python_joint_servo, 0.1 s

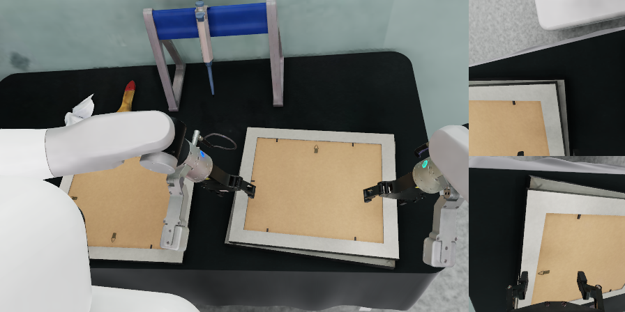R joints 102 79 -126 -93 -72 -53 -4, 376 -367 91, 14 33 -93, -10 94 32, 68. L joints -76 22 96 -91 31 -22 -54, 383 -63 87, 10 -35 -93, 17 93 -33, 68. Camera 11 -208 875, 50 17 -85, 9 -99 -14
right.servo_j([1.780, 1.374, -2.197, -1.616, -1.263, -0.923, -0.073])
right.gripper.move(0.068)
left.servo_j([-1.325, 0.379, 1.679, -1.581, 0.538, -0.383, -0.947])
left.gripper.move(0.068)

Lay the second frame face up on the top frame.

right.servo_j([1.770, 1.365, -2.206, -1.590, -1.316, -0.926, -0.133])
right.gripper.move(0.069)
left.servo_j([-1.327, 0.377, 1.689, -1.587, 0.563, -0.392, -0.940])
left.gripper.move(0.069)
